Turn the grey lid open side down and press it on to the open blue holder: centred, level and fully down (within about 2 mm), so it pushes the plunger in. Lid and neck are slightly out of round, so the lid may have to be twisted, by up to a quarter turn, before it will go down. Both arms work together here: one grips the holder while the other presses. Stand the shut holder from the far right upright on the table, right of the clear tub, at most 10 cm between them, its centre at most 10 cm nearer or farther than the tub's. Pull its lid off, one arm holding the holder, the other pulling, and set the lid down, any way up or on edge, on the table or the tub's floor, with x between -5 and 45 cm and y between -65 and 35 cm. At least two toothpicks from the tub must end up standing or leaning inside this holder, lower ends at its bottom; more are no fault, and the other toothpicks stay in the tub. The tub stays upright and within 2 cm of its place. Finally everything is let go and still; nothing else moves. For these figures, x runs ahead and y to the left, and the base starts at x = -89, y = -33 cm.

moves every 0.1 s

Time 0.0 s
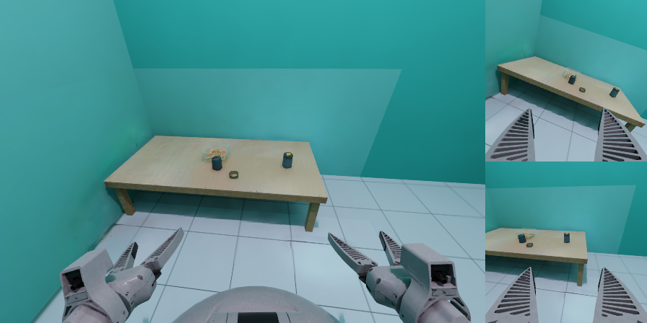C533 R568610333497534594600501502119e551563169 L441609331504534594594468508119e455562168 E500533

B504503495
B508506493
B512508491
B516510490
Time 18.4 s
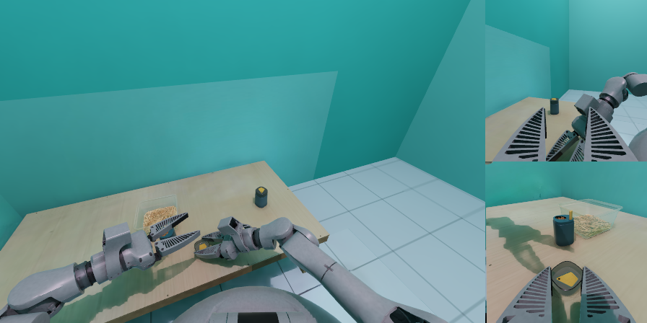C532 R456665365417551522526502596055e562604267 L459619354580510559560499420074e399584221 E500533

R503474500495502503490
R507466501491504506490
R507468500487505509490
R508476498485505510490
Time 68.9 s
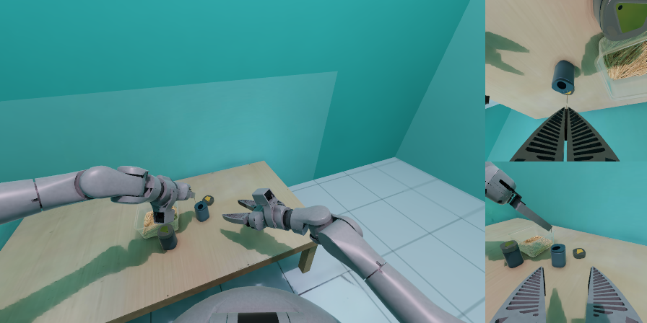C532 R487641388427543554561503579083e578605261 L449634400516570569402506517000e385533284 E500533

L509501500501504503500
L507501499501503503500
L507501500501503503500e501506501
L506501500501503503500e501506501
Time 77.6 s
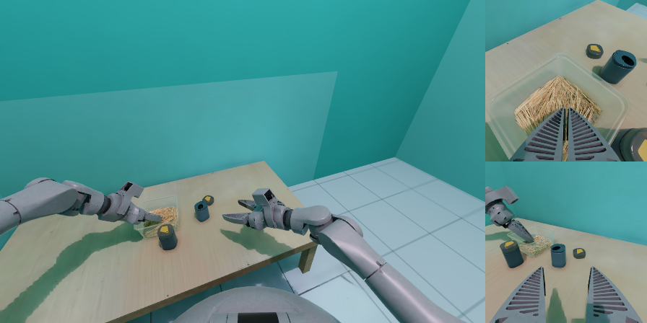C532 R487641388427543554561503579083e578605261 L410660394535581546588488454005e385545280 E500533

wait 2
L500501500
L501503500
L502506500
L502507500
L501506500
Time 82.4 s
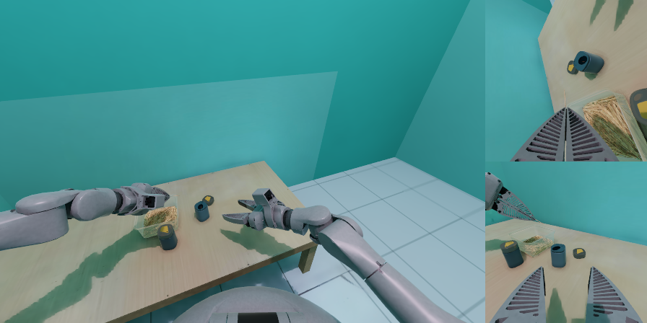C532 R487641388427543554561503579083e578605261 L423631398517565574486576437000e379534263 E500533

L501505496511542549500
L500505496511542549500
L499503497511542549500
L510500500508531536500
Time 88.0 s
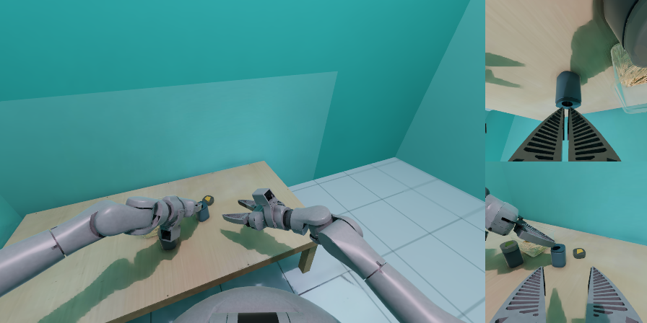C532 R487641388427543554561503579083e578605261 L453645399518563575403501523007e386559272 E500533

L489469491500500501540
L479463483500500501540
L473474477499500502527
L472485476499500502509
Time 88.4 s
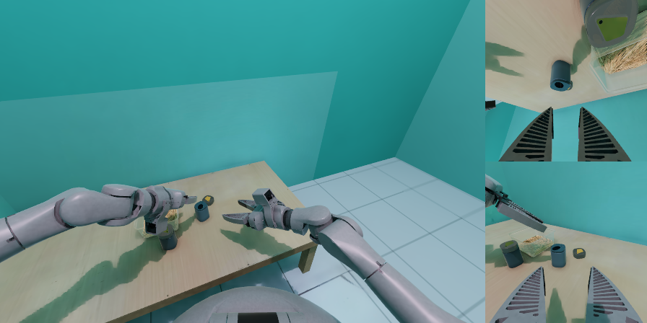C532 R487641388427543554561503579083e578605261 L446631394518563576403500523048e381546266 E500533

L473489476e491464476
L473489476e495460476
L476501469496501500500
L478506468495501501500
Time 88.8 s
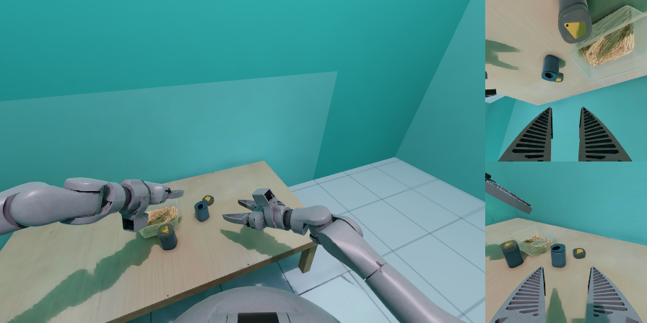C532 R487641388428543554561503579083e578605261 L436618390518559579403499523050e379534256 E500533

L483516470495500500500e496516470
L484522468494500500500e495531468
L486513475495500500500
L490503484
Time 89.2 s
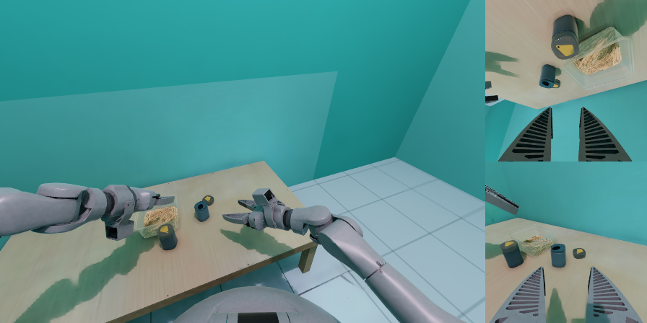C532 R487641388427543554561503579083e578605261 L429620383518562576403500523050e378540245 E500533

L492502487e500520483
L494502489e501521485
L495497494
L496497495
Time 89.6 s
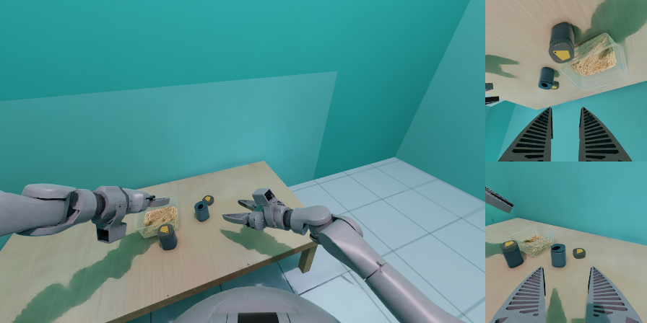C532 R487641388427543554561503579083e578605261 L427619380518563576403500523050e378545240 E500533

L496500494
L496502493
L496501493e501510492
L497502494e502511493
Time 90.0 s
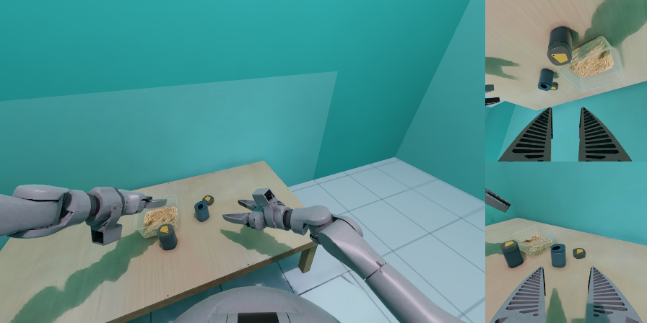C532 R487641388427543554561503579083e578605261 L425619378518563575403500523050e378547238 E500533

L499500497
hold
hold
hold
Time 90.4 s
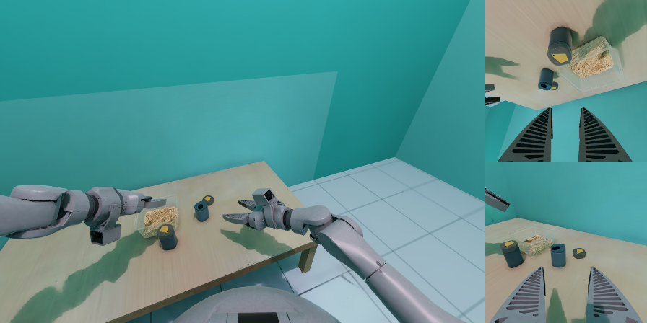C532 R487642388427543554561503579083e578605261 L425618377518563575403500523050e378548237 E500533

hold
hold
hold
hold
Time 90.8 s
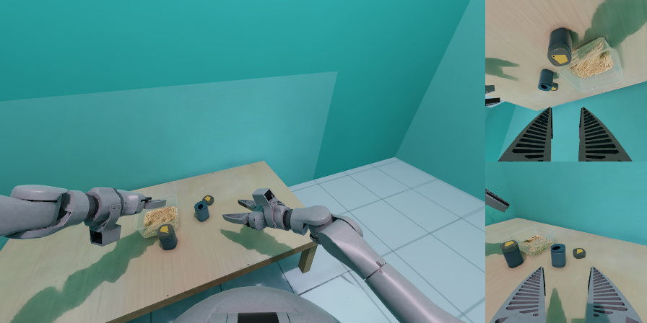C532 R487642388427543554561503579083e578605261 L425619377518564575403500523050e378548237 E500533

hold
hold
hold
hold
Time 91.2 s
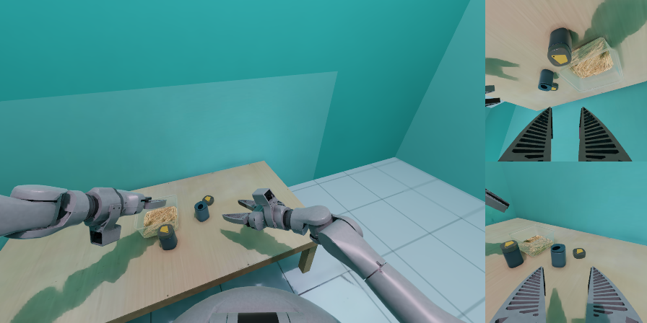C532 R487642388427543554561503579083e578605261 L425619377518564575403500523050e378548237 E500533

hold
hold
hold
hold
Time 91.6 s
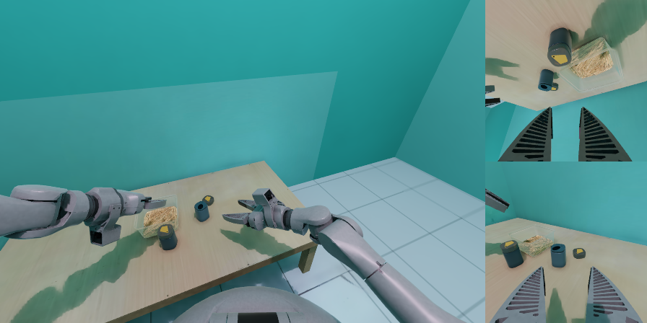C532 R487642388427543554561503579083e578605261 L425619377518564575403500523050e378548237 E500533

hold
hold
hold
hold
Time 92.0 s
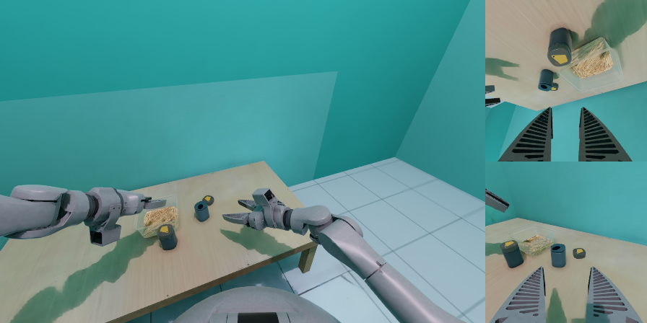C532 R487642388427543554561503579083e578605261 L425619377518564575403500523050e378548237 E500533

done
